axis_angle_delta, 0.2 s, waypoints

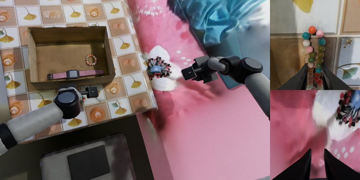R 349 -483 175, 0 1 -100, 100 7 0, 21. L 383 23 14, 1 -1 -100, -100 2 -1, 22. Camera 213 5 798, 19 -32 -93, -26 -93 27

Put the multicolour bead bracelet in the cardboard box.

right position: 0.0 0.0 0.0; rotation: -0.78 0.55 0.30 0.1; gripper: 2.1
left gripper: 1.0
